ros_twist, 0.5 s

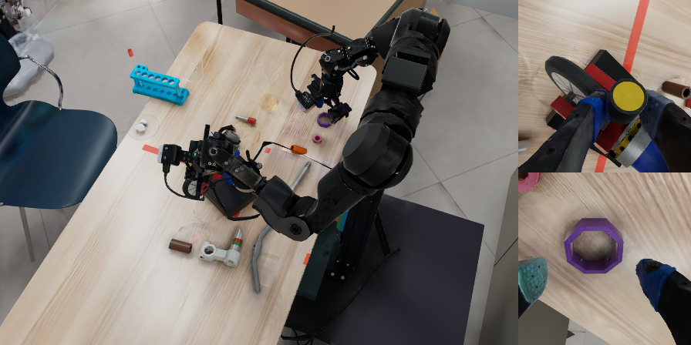R 184 -267 33, -1 0 -100, 79 -61 0, 63. L 397 114 172, 46 -29 -84, 22 -88 42, 22. Camera -20 739 1240, 21 -52 -83, -93 -38 0

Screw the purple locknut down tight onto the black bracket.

right_twist: {linear: {x: 0.000, y: 0.001, z: -0.025}, angular: {x: 0.00, y: 0.00, z: 0.00}}
right_gripper: {position: 0.064}
left_twist: {linear: {x: 0.000, y: 0.000, z: 0.000}, angular: {x: -0.01, y: 0.00, z: -0.01}}
left_gripper: {position: 0.000}
